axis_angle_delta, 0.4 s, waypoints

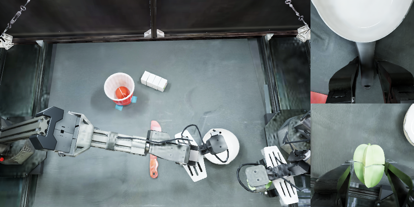R -140 -299 103, -14 30 -95, 98 16 -9, 45. L -50 -119 18, 11 -26 -96, -94 -34 -2, 23. Camera -197 -3 948, 35 0 -94, -2 -100 -1

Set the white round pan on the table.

right position: 0.0 0.0 0.0; rotation: 0.24 0.32 0.91 0.1; gripper: 0.0
left position: 0.0 0.0 0.1; rotation: -0.14 0.05 -0.99 0.1; gripper: 4.8
